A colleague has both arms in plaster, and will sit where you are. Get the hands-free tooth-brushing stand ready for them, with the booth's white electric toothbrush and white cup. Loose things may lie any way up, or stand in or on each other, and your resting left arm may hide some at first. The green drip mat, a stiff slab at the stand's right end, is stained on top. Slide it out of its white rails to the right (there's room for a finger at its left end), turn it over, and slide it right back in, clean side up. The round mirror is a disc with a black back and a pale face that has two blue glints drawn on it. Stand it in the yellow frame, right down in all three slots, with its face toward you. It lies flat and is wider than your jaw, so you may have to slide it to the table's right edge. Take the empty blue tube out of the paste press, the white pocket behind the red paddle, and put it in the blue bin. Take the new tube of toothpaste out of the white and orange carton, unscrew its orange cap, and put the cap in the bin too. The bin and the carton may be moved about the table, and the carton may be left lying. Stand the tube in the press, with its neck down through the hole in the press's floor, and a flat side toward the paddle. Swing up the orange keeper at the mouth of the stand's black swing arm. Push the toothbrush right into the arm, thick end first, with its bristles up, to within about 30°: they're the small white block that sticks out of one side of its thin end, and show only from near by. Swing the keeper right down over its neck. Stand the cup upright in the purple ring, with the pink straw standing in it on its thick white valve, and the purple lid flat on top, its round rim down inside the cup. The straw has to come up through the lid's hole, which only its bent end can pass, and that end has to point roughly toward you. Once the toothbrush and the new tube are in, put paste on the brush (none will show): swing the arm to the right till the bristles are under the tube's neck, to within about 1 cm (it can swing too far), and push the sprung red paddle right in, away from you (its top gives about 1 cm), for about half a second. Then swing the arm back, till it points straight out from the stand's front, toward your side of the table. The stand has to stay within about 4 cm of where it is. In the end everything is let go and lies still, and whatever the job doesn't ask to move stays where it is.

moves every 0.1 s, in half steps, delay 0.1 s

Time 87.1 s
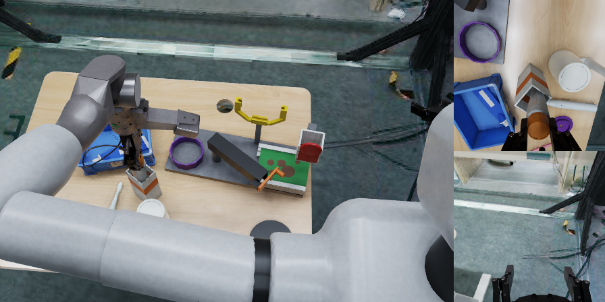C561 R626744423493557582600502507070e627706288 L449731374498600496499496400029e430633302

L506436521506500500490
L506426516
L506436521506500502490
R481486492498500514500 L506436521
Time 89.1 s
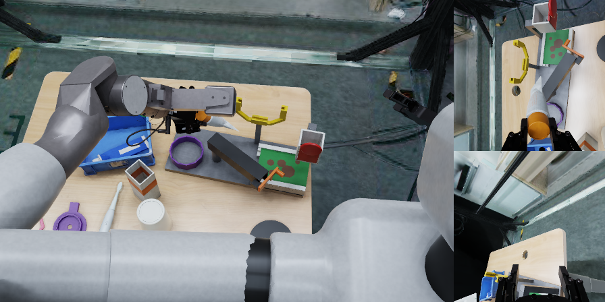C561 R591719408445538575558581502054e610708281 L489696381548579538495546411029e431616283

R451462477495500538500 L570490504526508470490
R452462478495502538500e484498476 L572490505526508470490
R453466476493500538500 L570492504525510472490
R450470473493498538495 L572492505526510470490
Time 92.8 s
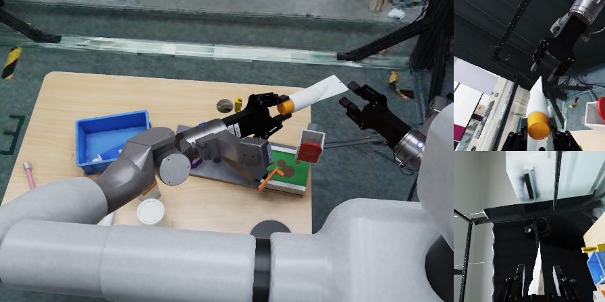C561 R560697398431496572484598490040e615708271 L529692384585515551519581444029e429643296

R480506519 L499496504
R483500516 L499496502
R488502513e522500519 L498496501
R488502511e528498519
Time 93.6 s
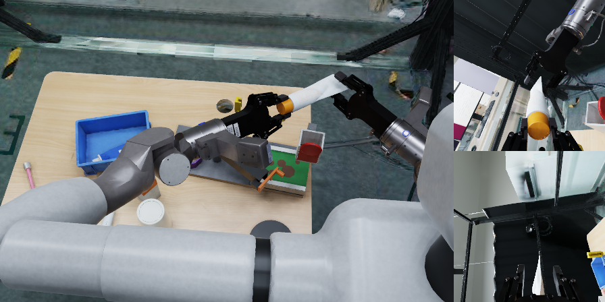C561 R555698403430495571483598490040e622708279 L529692384585515551519581444029e429643296

R494500505500500500460e520498510
R498504499501500498460
R500502500500500500474
R500504500500500500494
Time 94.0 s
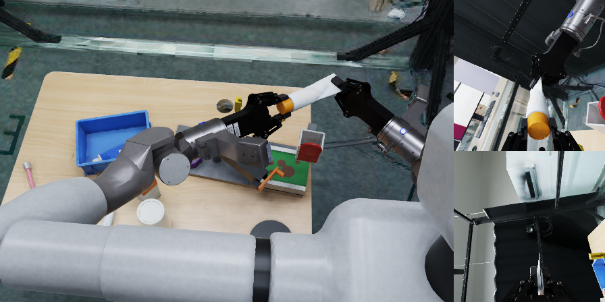C561 R554697405430495571483598490004e624708281 L529692384585514551520581444029e429643296

R500504500
R500504500
R500504500
R500504500
R500504500
R500504500
R500504500
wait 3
L500500500465494479490
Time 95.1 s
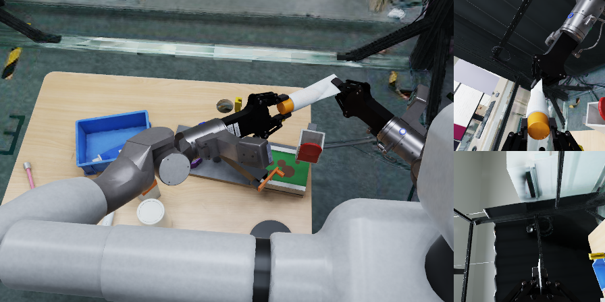C561 R554697405430495571483598490001e624708281 L529692384585514551520581444029e429643295

L500500500431490459490
L502498499422488452490
L505500497422488452490
L506500493420488453490
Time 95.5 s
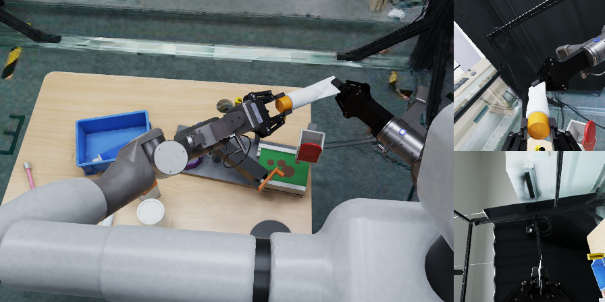C561 R554698405430495571483598490002e624708281 L528692385585514551544537418029e429642295

L504500493420490453490
L501500490444494465490
L499500489465496477490
L500500492446492470490
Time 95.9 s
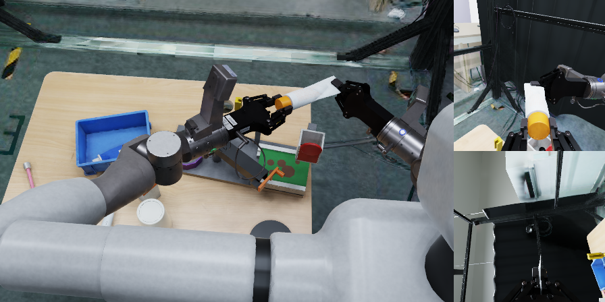C561 R554698405430495571483598490001e624708281 L528692385585514551553481417029e429641295

L502500494425490457490
L504498495422490452490
L506498495422488452490
L506498495422488452490
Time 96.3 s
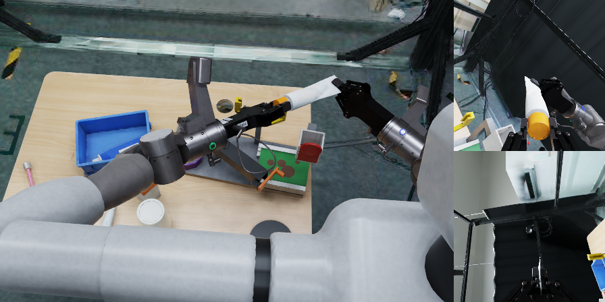C561 R554698405430495572483598490001e624708281 L527692385584514552544427448029e429640294

R497498497 L506496493422490452490
R497498497 L502496492444492465490
L498494491465496477490
L495496490483498489490
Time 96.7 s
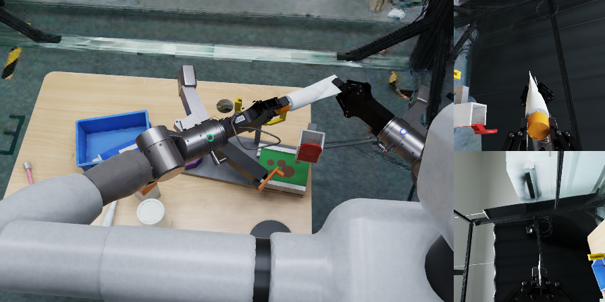C561 R554698405430495571483598490001e624708281 L527692384585514551521403493029e429639294

L492498491
L490498491
L490498491
L491500489
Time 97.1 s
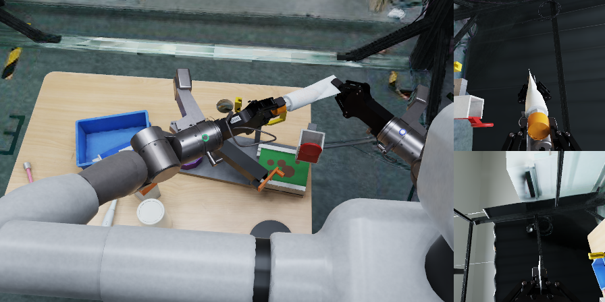C561 R553698404430495571483598490001e624708281 L525691383585514551518402497029e428636293

L494502492
L500504494
L502506492
L502506492
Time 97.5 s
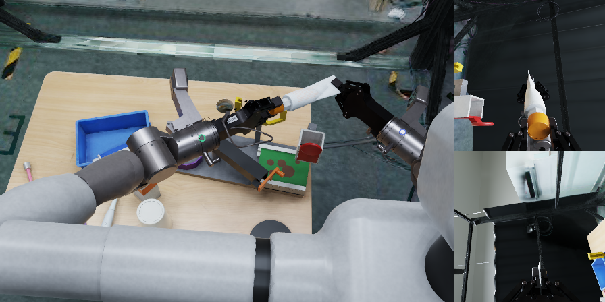C561 R554698404430495571483598490001e624708281 L524690382585514551518402496029e428635292

L502506494
L502506494
L502506494
L502506494
L502506494
L502504494
L501502496
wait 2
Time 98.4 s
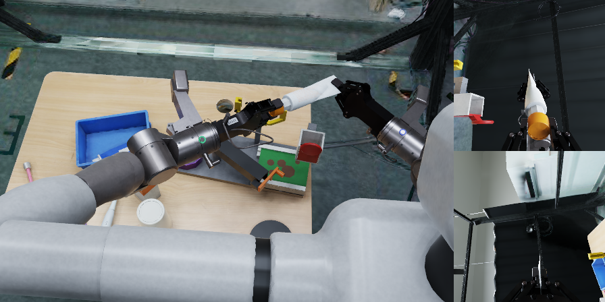C561 R554698404430495571483598490001e624708281 L524691382585514551518402497029e428635292

hold
L472502490499500502490
L444502479500500506490
L430508477499498510490
Re517498507 L429518492499498516490
Re519498508 L429530506500498521490
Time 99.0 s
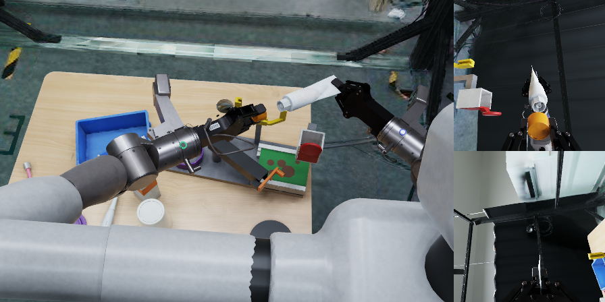C561 R554698405430495571483598490001e624708281 L514691378584517551522403497029e429626289

L431532515501496523490
R497494497510502495500 L434534520501496525490
R497494495521506492500 L435534522501496525490
R497496491523506492500 L438528525503496524490
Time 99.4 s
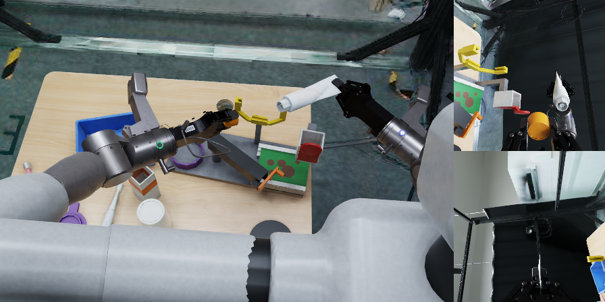C561 R554697405431493572486599496001e626707281 L500699380579531553538407498029e430621288

R495502488521504492500 L438528527505496525490
R495500488522506490500 L438530527503496526490
R495500488522506490500 L438528527503496526490
R494500486524504490500 L440526528503496524490
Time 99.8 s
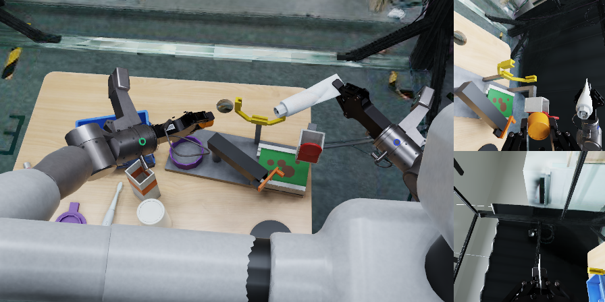C561 R554696403434485574493599513001e627707279 L488706384570544555554416499029e430621288

R497500489524506490500 L440528528503496524490
R497502489521506492500 L441528529503496524490
R495500488521506492500 L439526530503496526490
R495500488524506490500 L439526530505496526490
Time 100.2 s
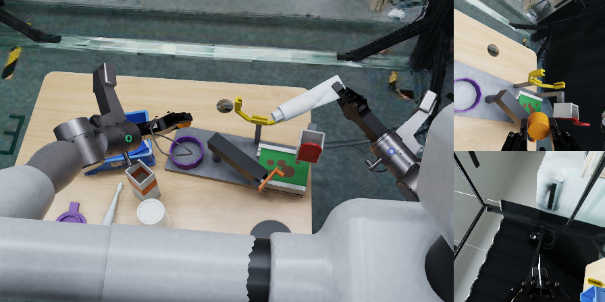C561 R554696401437477574501595531001e628707278 L475713388560556557568427500029e430622288

R495500488524504490500 L441526529503498524490
R495500490522504490500 L442528527503498524490
R496496493524506490500 L439526530503496524490
R497496491524506490500 L441526530503496524490
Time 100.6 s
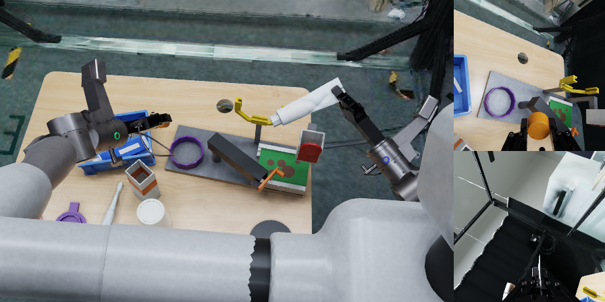C561 R553695399438469572509588546001e628707278 L462720393548565559581441500029e429625290

R495498490524506490500 L441526530503496524490
R495494490523506492500 L441526529503496524490
R494494492523506492500 L441526529504496522490
R494494492524506490500 L441526530504496522490
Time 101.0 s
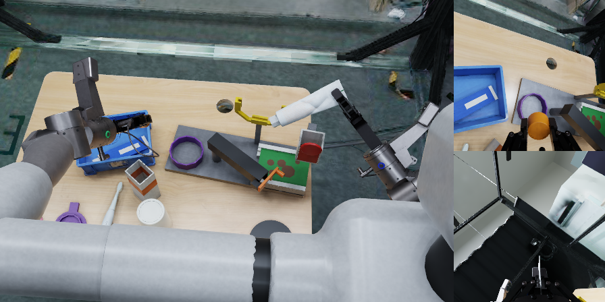C561 R553695397439462569517579558001e628707279 L451726397535572560589454502029e429630291

R494496492524506490500 L437526529503496524490
R497494491524504490500 L439526530503496524490
R496496493524504490500 L441528529503496524490
R496494493524506490500 L443528531503496524490
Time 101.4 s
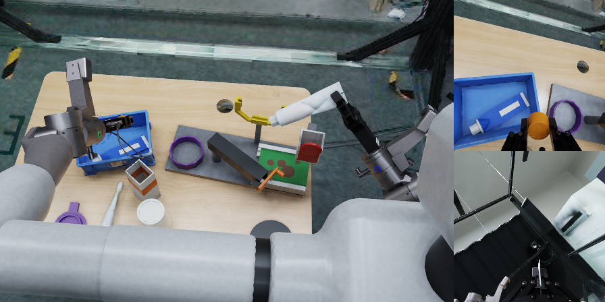C561 R553694395439453564526565572001e627707282 L437734401519576562596473504029e429637293

R494496492522506490500 L443526531504496522490
R493494489522504490500 L447532532501496519490
R494494492524504488500 L452540529499496518490
R494492492524504488500 L455542533499496516490
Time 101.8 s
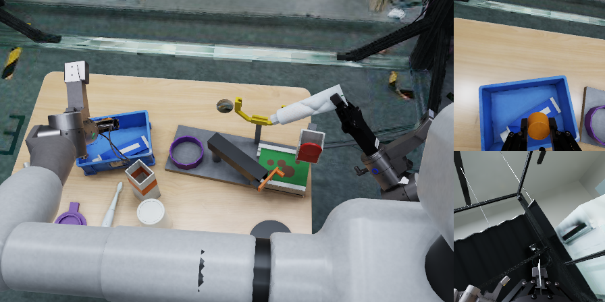C561 R552694393438448559534550580001e626707284 L425743405505579561599490505029e430646296

R497496497512502493500 L472522523500496508490
R495496494513500491500 L482530520496496505490
R494494492519502487500 L479548521492498506490
R496492493522502483500 L482562524488498505490
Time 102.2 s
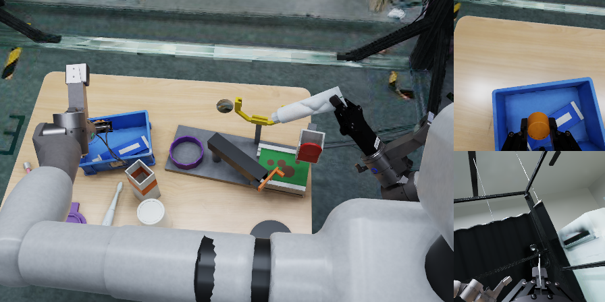C561 R552693392435446553539537584001e626707286 L419751409498581558600498507029e432656301

R497494495513502491500 L489536516493498504490
R497496495512500489500 L496538513492498500490
R492496491515500484500e521494513 L494556513488500499490
R495492494517502484500 L500564515486498498490
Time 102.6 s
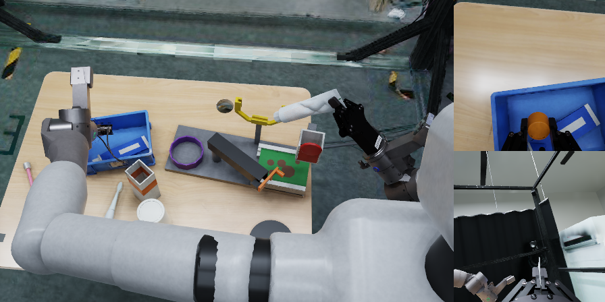C561 R551693391431447549543524587001e628706288 L417761411496585552600500507029e438664308

R495490494512500489500 L500542513492498500490
R493490494512498481500 L499528510
R491488489517498470500 L497526503
R492484491515496465500 L499516502
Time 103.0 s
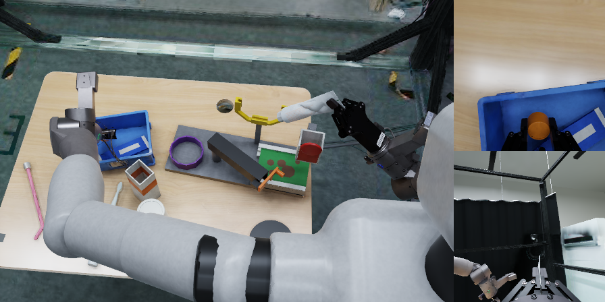C561 R550692390425451544545512589001e632705290 L417770413497588547600500508029e443670315

R490484491509494463500 L501504502
R490482493503492461500 L501498504
R488480492499492462500
R489480495492492464500
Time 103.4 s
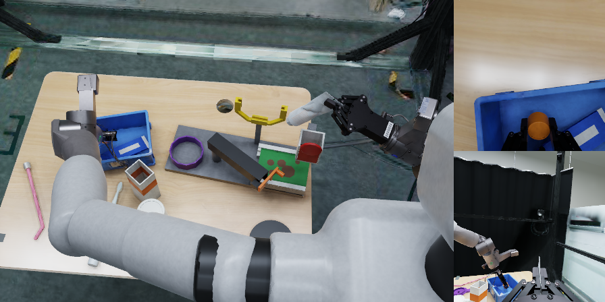C561 R548691388413472539542496591001e642702291 L417772412496588547600500508029e445671316

R489482495487490465500
R495484496496494480500
R494482500495496482500
R490492499483494472500
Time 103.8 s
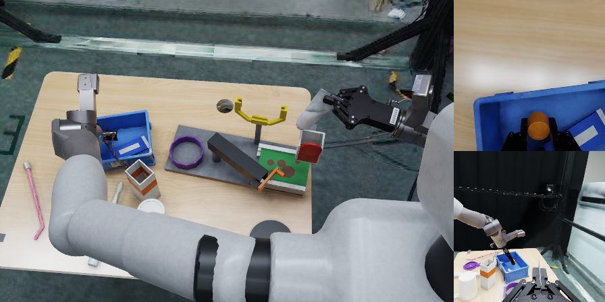C561 R546689388407497536536494593001e650697296 L417772413497588547600500508029e445671316

R489480501482492468500
R489478501482492470500
R492482500491494483500
R496484499
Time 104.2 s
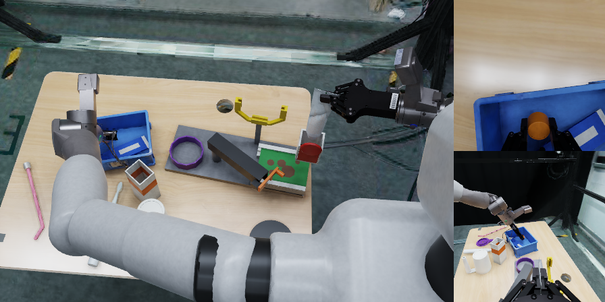C561 R544688388407521530531501595001e652693304 L417772413496588547600500508029e445671316

R497496497
R497498497
R497498497
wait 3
L500500500500500500515
L500500500500500500515
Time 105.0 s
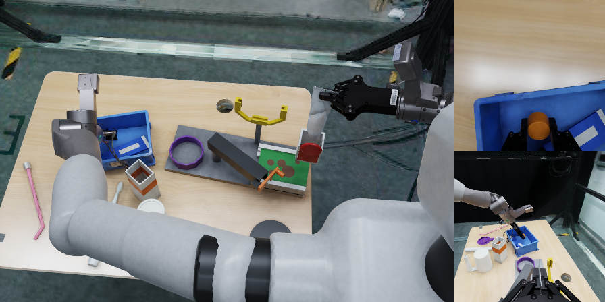C561 R544687388407522530530500595001e652692306 L417772413496588547600500508029e445671316

L500500500500500500512
hold
hold
hold
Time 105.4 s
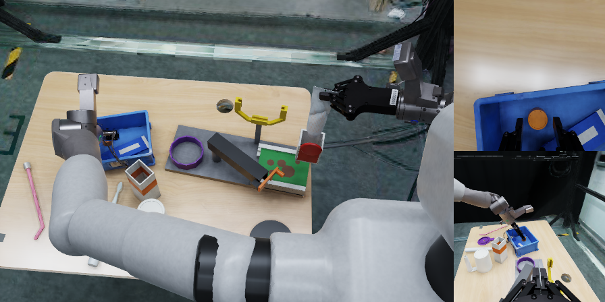C561 R544687388407522529530500595001e652692305 L417772413496588547600500508042e445671316

hold
R504530501501502502500
R506560500
R506564500496504501500
R504558499
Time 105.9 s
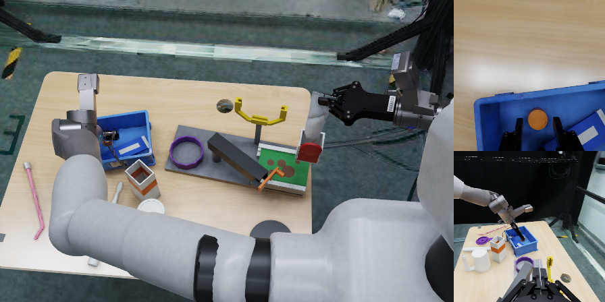C561 R544693388407520530531499595001e652693303 L417772413496588547600500508042e445671316

R504556501
R502558501
R500548500
R500538500
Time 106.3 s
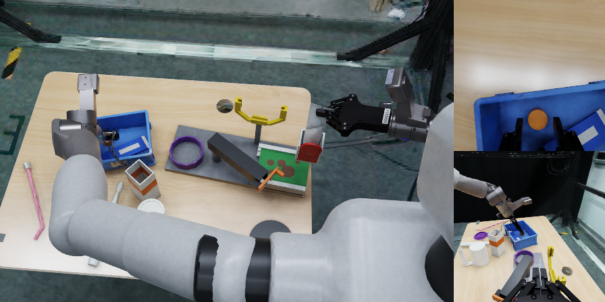C561 R544702388407520531532500595001e651695301 L417772413496588547600500508042e445671316

R501528498
R501522498
R500522500
R500522500
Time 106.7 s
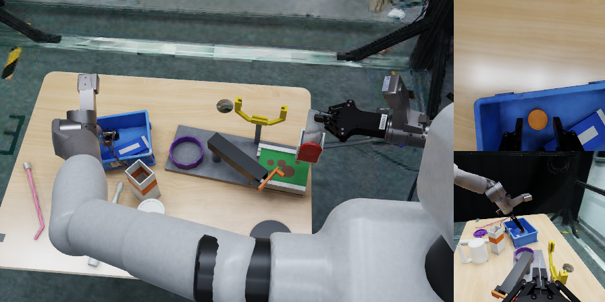C561 R544707388407520531532500595001e651695300 L417772413496588547600500508042e445671316

R500520500
R501520498
R501520498
R501516498
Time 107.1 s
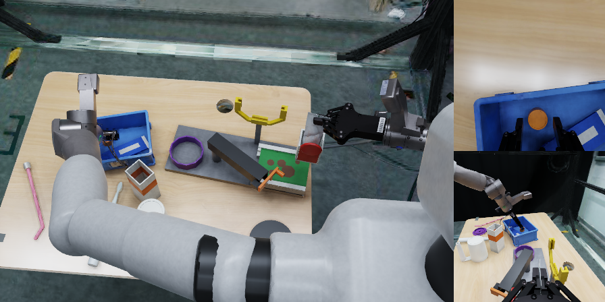C561 R544709388407520531532500595001e650696300 L417772413496588547600500508042e445671316

R501514498
R500508500
R500506500
R500504500
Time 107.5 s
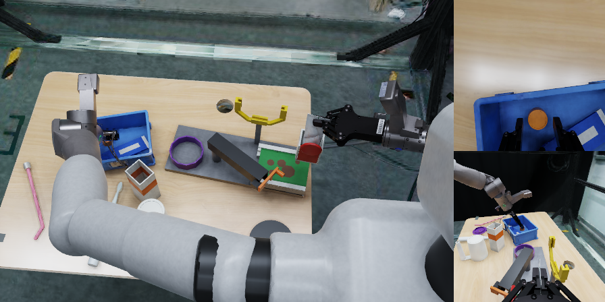C561 R544711388407520531532501595001e650696300 L417772413496588547600500508042e445671316

hold
R501504498
R501504498
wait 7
R500500500500500500526
R499500502500500500526
R499500502501500498518
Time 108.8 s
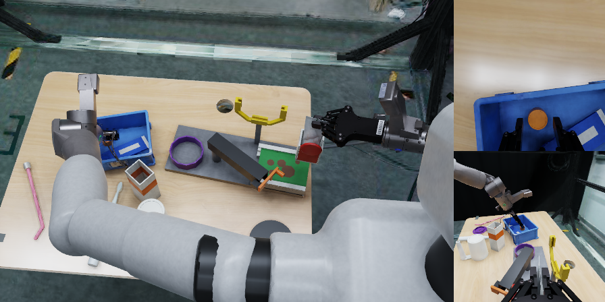C561 R544711388407521531532501595015e650696300 L417772413496588547600500508042e445671316

hold
hold
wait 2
R514498496505500512500 L500472492
R528498491508500521500 L501444482
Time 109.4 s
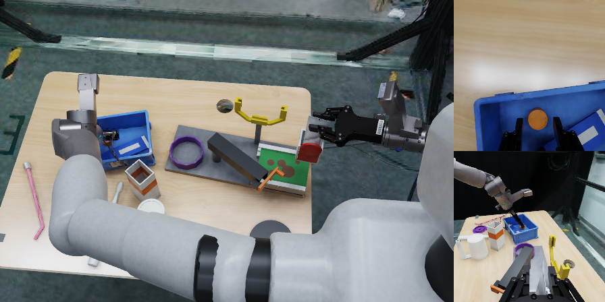C561 R544711388407519531531500595025e650696299 L417771412496588547600500508042e444670315

R538510491504502522500 L498428479
R539510489502502521500 L500432471
R538510486501502523500 L503436461498504499500
R535512487499502523500 L502442459
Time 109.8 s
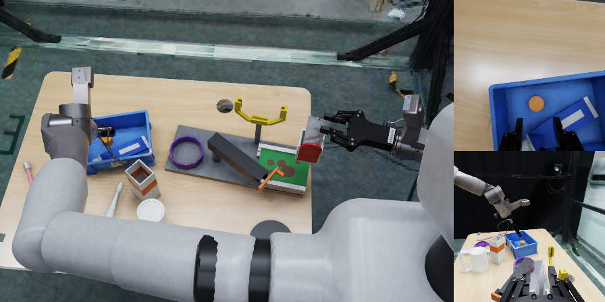C561 R550709385405501531531500595025e650697294 L417759407497588547600500508042e436662306

R522520488487504517500 L501464448498506501500
R512522487478506512500 L503486432496508501500
R506520485478504510500 L501500425493508502500
R505518485479504508500 L501506427493510502500
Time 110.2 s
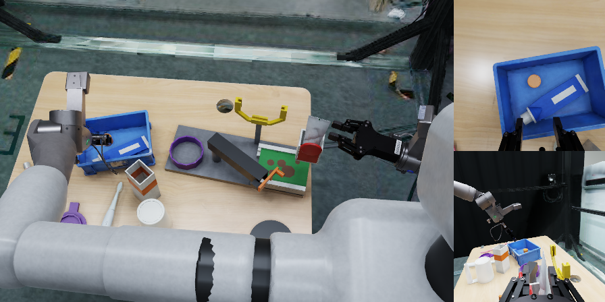C561 R554713383406493534533512594025e650699289 L418752396498589545600500504042e431651298

R505520485477504508500 L502516421494510500500
R505520483476504510500 L504520418492508500500
R505520485476506510500 L502522415489510501500
R505520485475506507500 L504520418491510502500
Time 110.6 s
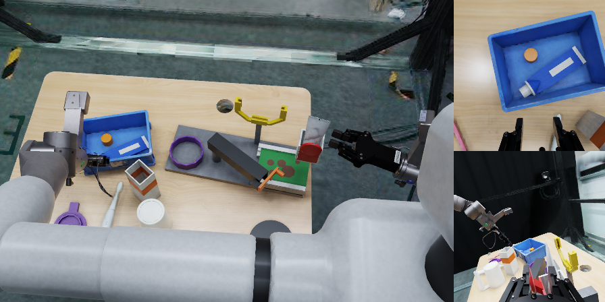C561 R555715380407493537534527590025e650699286 L418753385501590543600500499042e429642294

R505520485477504508500 L501520419491508502500
R502520486478504510500 L504520418491510502500
R500524487476506510500 L504518418492510500500
R498524487476506510500 L504518418492508500500
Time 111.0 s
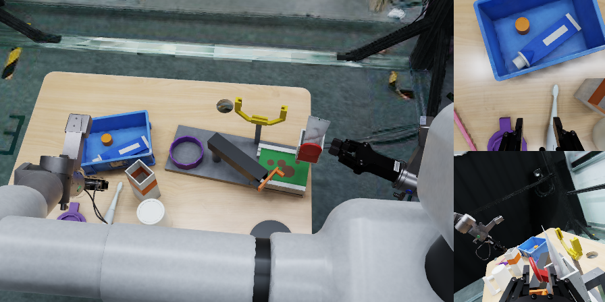C561 R555720377409494542535546582025e650700281 L419757369503592539600501491042e429632293

R496524486476506510500 L502518417491508502500
R493526489476506510500 L504520416492508500500
R491524489478506512500 L504518418492508500500
R491528489478506512500 L502518417491508502505
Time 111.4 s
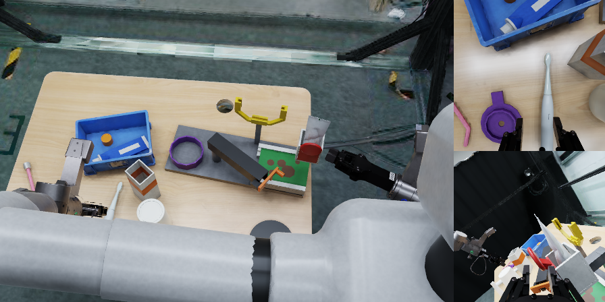C561 R554724375411495546534561572025e648701277 L420760354505593536599501485042e429627293

R489534488476506512500 L502518417492510500505
R488532490478506510500 L501518419492510500500
R482538490473508513500e463514477 L499510448494504500500
R478548489468510518500e454516474 L501504477
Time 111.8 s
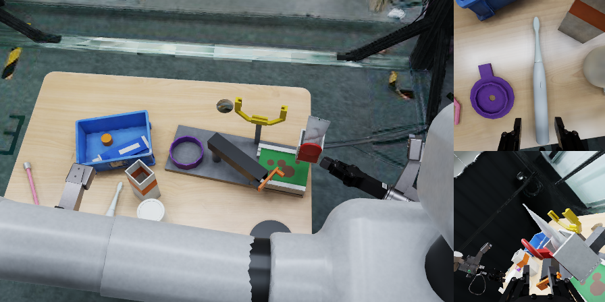C561 R551730373414496550531574559025e644703274 L420763340507595532598500478046e430624293

R474552490467512519500 L500500494
R472556490467512519500 L499500496
R468556488467512519500 L499500496
R467556490468512518500 L499500496
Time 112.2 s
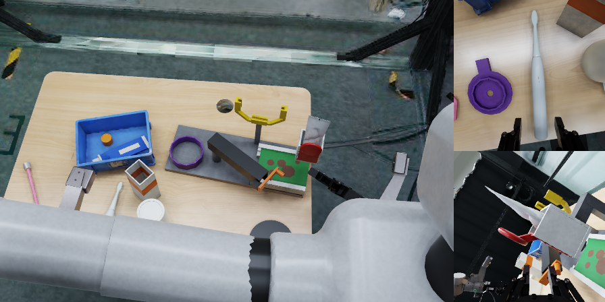C561 R546740372418496558523589539025e634705270 L420763339507595531598500478046e430624293

R461554497470510518500 L499500496
R460548503472510517500 L499500496
R469532505482508511500 L499500496
R473514515492504506500 L501500496
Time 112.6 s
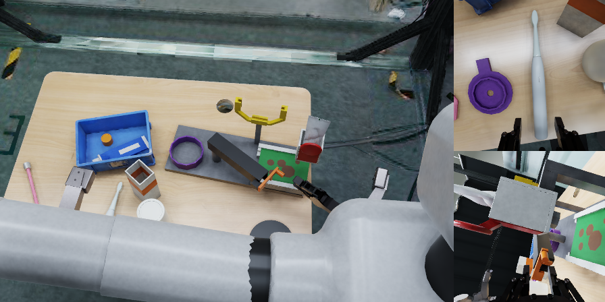C561 R539749371423499563515597520025e625707269 L420763339507595531598500478046e430623293

R477508520
R477502520498502501500
R481504515
R484502512e498502522
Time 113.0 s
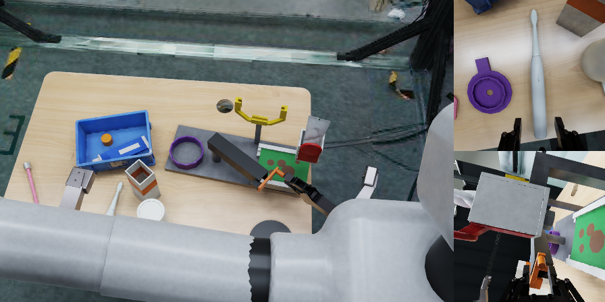C561 R534751374424500565513598516025e620708272 L421763339507595531598500478046e430623293

R486504511498500501500e502500521
R487504509
R496504507
R494502507
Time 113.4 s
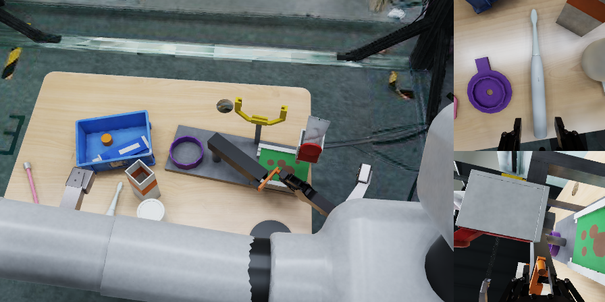C561 R531751376424500565513598515025e619708276 L421763339507595531598500478046e430623293

R491504508
R491500508
R494500505500500500474e509500513
R499502502500500500474e509500511
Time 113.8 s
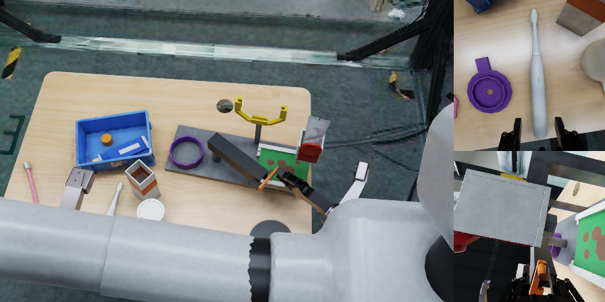C561 R530751378424500565512598514020e618708278 L421763339507595531598500479046e430623293

R501504498500500500486
R501504498500500500490
R502504499498500499490
R502504499498500499490
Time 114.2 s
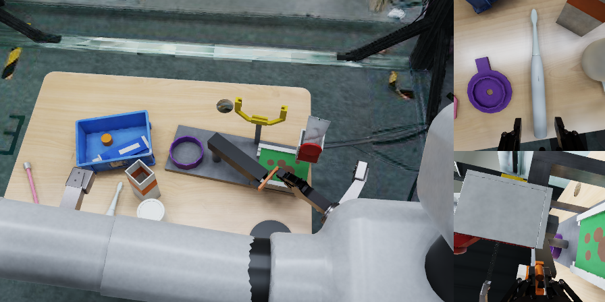C561 R529751378424500565512598515011e619708279 L421763339507595531598500479046e430623293

R501504498
R501504498
R502504499
R502504499
R501504498
R501504498
R502504499
R502504499
R501504498
R501504498
R502504499
R502504499
R501504498
R501496496512500489490
R499488496523500480490
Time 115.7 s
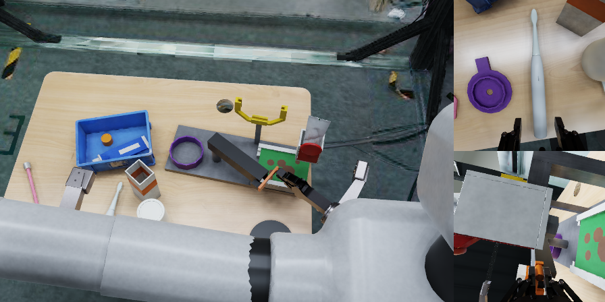C561 R529751378424500565514598516011e619708279 L420763339507595531598500479046e430623293

R498486493528500477490
R498486493528500475490
R496486493526500474490
R497486491526500476490
